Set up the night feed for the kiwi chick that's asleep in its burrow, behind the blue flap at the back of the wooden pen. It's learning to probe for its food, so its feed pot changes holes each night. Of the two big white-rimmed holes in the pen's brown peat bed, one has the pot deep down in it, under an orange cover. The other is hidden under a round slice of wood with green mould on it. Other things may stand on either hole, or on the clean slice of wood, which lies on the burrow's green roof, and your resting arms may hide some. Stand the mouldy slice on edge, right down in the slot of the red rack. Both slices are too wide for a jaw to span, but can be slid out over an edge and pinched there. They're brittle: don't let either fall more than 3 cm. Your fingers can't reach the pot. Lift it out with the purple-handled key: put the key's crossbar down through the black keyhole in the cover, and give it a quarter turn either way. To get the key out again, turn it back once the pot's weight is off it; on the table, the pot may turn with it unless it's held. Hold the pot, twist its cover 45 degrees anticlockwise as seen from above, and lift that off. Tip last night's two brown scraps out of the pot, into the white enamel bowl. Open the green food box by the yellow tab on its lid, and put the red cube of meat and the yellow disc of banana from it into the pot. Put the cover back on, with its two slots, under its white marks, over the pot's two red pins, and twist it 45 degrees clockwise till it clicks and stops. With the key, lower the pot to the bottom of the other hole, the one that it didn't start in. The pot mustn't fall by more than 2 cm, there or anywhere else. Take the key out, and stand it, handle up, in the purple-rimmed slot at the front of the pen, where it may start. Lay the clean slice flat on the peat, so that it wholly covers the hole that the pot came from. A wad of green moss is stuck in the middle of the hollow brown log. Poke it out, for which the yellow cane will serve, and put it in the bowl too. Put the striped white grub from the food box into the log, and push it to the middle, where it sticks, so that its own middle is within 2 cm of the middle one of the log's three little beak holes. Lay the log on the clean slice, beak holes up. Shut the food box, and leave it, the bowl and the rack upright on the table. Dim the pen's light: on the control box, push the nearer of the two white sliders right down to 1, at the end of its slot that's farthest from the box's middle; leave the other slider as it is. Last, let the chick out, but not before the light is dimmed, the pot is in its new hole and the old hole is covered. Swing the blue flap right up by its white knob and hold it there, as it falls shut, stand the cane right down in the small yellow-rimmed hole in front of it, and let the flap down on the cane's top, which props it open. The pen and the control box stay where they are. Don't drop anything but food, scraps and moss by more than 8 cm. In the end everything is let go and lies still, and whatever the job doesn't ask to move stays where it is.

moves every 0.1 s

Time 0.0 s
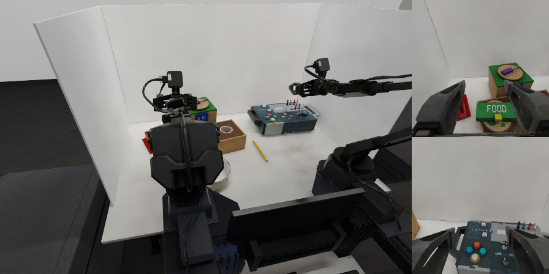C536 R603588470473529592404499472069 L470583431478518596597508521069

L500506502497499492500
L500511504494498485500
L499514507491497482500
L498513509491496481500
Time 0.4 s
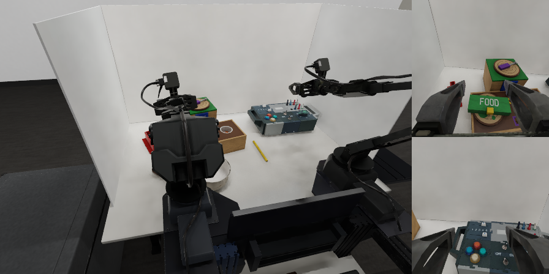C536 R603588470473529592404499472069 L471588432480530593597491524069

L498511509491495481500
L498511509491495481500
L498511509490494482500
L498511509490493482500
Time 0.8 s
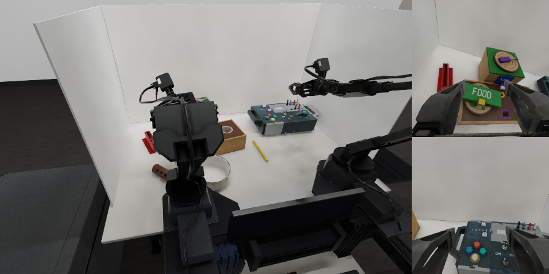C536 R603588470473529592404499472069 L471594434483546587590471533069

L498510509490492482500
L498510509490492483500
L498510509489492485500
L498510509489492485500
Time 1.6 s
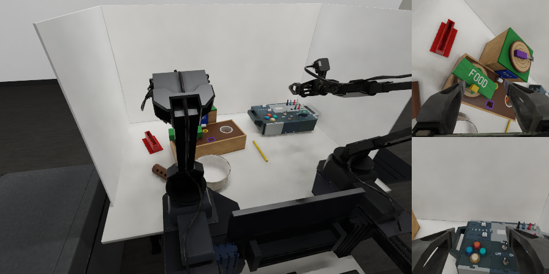C536 R603588470473529592404499472069 L471606438491575566560452564069

L497509509488489488500
L497509509488488488500
L497508509488487490500
L497508509488487490500
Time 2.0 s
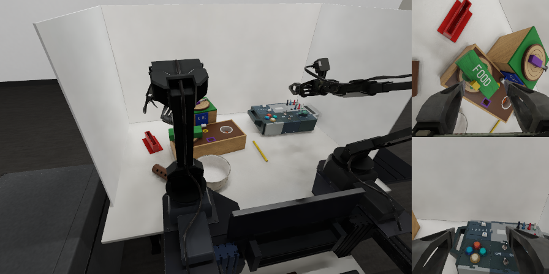C536 R603588470473529592404499472069 L471611440494586550540456580069

L498508509488487491500
L500508509487487492500
L500507510487487493500
L500507510487487493500
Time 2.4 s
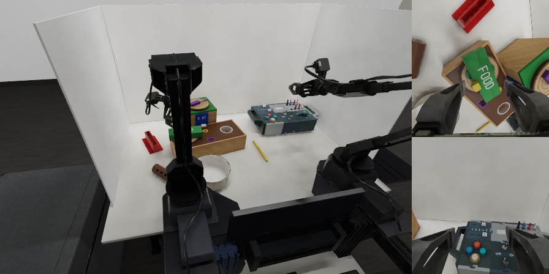C536 R603588470473529592404499472069 L470617442497594533519468593069

L500507511488486494500
L500506511488485495500
L501507511487486497500
L500505510488487498500
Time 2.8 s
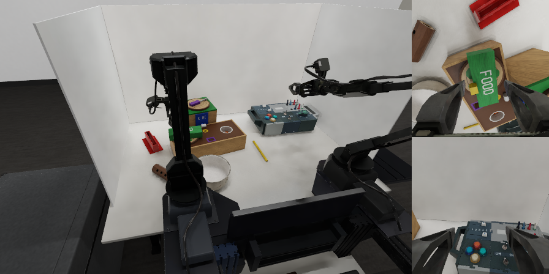C536 R603588470473529592404499472069 L470622444500599516498484599069

L500501508492492499500
L500499508494493500500
L500499508495493500500
L501500508495493500500
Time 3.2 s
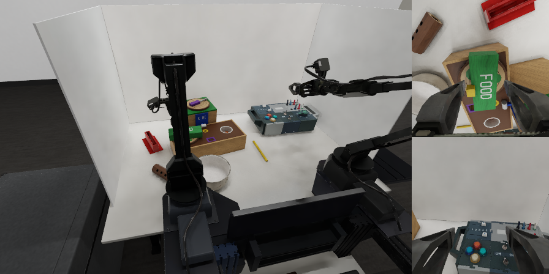C536 R603588470473529592404499472069 L469625446500600505486495599069

L501498507496494500500
L500495506498496501500
L501493505
L501492504
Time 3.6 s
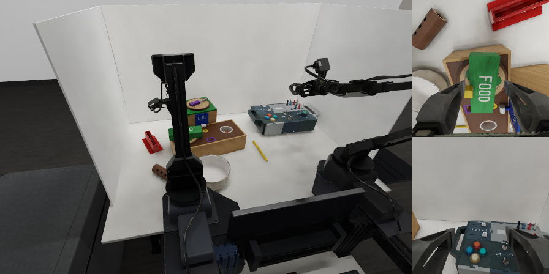C536 R603588470473529592404499472069 L469626446500600501481499598069

L501492504
L501494501501501501500
L502496499
L502495500501501500500
L502495499
L502495500
L502495500
L501495500
L501495500
L501495500
L501495500
L502495500
L501495500
L501495500
L501496500
L501498500
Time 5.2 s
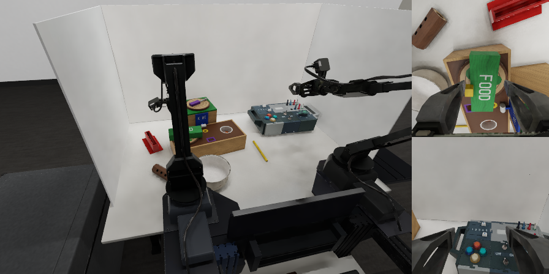C536 R603588470473529592404499472069 L470625446500600501481499598069

hold
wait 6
L500506500
L500513500
L501518500
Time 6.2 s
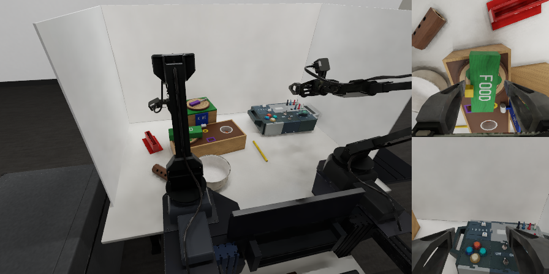C536 R603588470473529592404499472069 L470627446500600502481498598069

L501522500
L501516499
L501515499
L501515500
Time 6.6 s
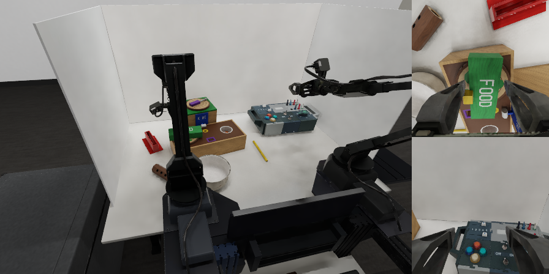C536 R603588470473529592404499472069 L470631446500600502482498598069

L501516499
L501513499
L501512499
L501512499
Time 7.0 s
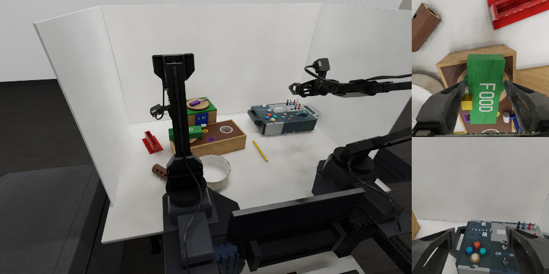C536 R603588470473529592404499472069 L470634446500600502482498598069

L500512499
L501513499
L501511499
L501508499
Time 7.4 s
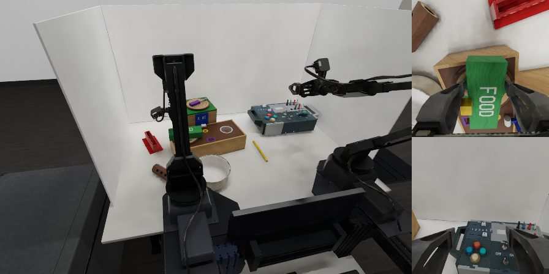C536 R603588470473529592404499472069 L470636446500600502482498598069

L500506499
L500506499
L500505499
L500505499
L500504499
L500505499
L500505499
L500504499
L500504499
L500504499
L500504500
L500504499
L500504500
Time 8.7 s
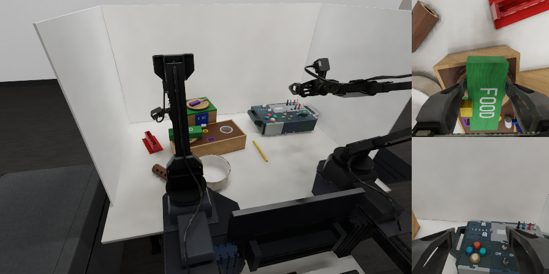C536 R603588470473529592404499472069 L471637446500600501482499598069

L500504500
L500503500
L500502500
L500502500
L500502500
L500502500
L500502500
L500502500
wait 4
L500500501500501500492
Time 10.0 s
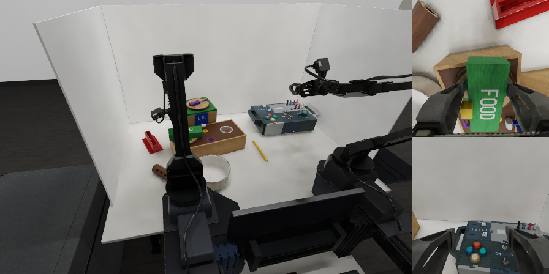C536 R603588470473529592404499472069 L471638446500600501482499598067

L500500501500501500492
L500500501500501500484
L500499501500500500484
L500499501500500500484
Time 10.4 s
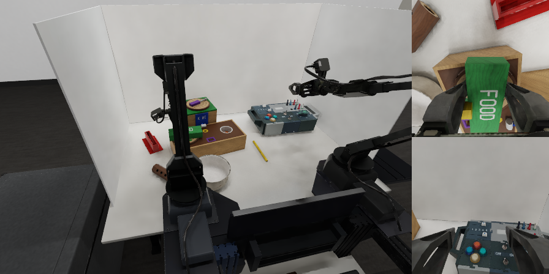C536 R603588470473529592404499472069 L471638446500600501482499598058

L500499501500500500492
L500499500500501500492
L500499500500501500492
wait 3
L499484508503500501490
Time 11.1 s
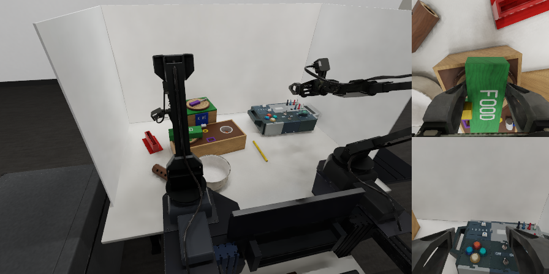C536 R603588470473529592404499472069 L471638446500600501482499598058

L497469516506500501490
L497464515506500501490
L498466509505500501490
L510479496502502501490
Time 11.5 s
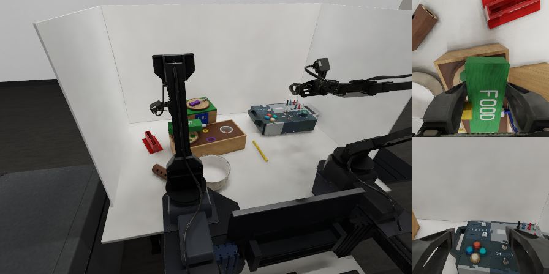C536 R603588470473529592404499472069 L470629449499600504482496598058

L520489488500504500490
L529498481498506500490
L530502477497506500490
L533500478498506500490
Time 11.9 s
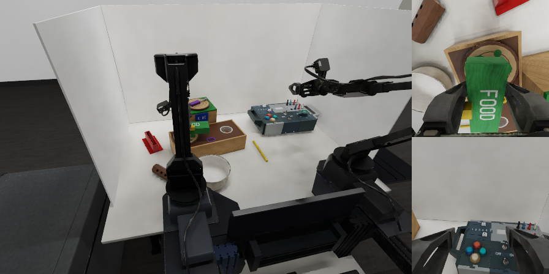C536 R603588470473529592404499472069 L480629443500600501490499600058

L535498478499507500490
L536496480500507500490
L537495480501508500490
L536495480501507500490
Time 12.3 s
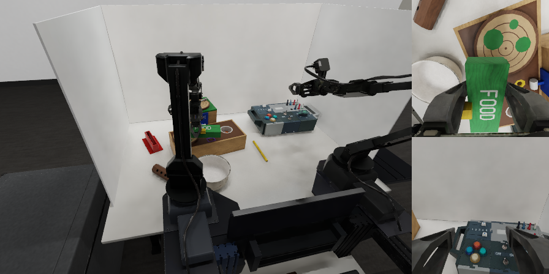C536 R603588470473529592404499472069 L493628436500600500500500600058

L536495480500507500490
L536498481500507500490
L537499481500508500490
L536500480500508500490
